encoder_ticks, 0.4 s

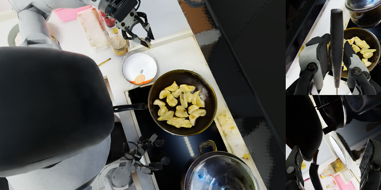R joints -41 -31 -23 -132 52 -20 -57, 268 -75 93, 78 45 -45, -49 -1 -87, 94. L joints 105 -17 -142 -130 0 -42 -35, 336 186 514, 47 -85 -25, -85 -35 -38, 16. Camera 217 -107 1026, 9 26 -96, 95 -32 0
1577,1692,1782,549,2640,1819,1400,94,3241,1854,435,566,2044,1574,1651,16

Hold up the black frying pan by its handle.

1607,1705,1716,573,2411,1902,1467,95,3231,1709,222,556,1848,1609,1285,0
